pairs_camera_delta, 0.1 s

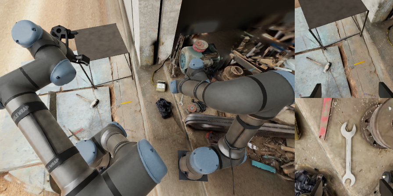R 277 -45 1138, -1 49 87, 96 25 -13, 88. L -332 -166 735, 2 5 100, 100 5 -2, 87. Camera 1073, 2 -50 -87

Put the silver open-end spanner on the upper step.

R: position x=+0 y=+6 z=+7 rotation rx=-0.6 ry=+0.1 rz=+0.6
